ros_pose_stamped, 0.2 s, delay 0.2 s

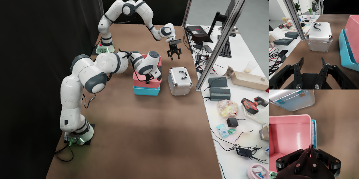R 469 -110 197, -7 16 -98, -3 -99 -16, 4. L 752 257 155, 26 -72 -64, -95 -30 -5, 70. Camera 431 -981 1180, -5 62 -78, 100 8 0
right_pose: {position: {x: 0.4686, y: -0.1102, z: 0.1973}, orientation: {x: -0.996, y: 0.010, z: 0.037, w: 0.082}}
right_gripper: {position: 0.0044}
left_pose: {position: {x: 0.7519, y: 0.2574, z: 0.1549}, orientation: {x: 0.726, y: -0.543, z: 0.353, w: 0.231}}
left_gripper: {position: 0.0699}

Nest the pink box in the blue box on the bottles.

right_pose: {position: {x: 0.4779, y: -0.1196, z: 0.1908}, orientation: {x: -0.996, y: 0.000, z: 0.038, w: 0.084}}
right_gripper: {position: 0.0003}
